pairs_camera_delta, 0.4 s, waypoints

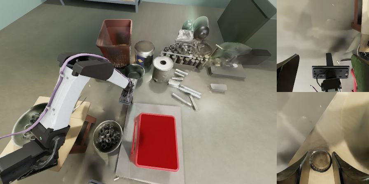R -395 297 416, -68 61 40, -44 -78 44, 34. L -491 354 151, -45 32 84, 24 -86 45, 87. Camera 811, 0 -47 -88

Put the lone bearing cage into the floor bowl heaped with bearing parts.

R: position x=+1 y=-13 z=-34 rotation rx=-3.2 ry=-1.5 rz=+0.8 grip=-12
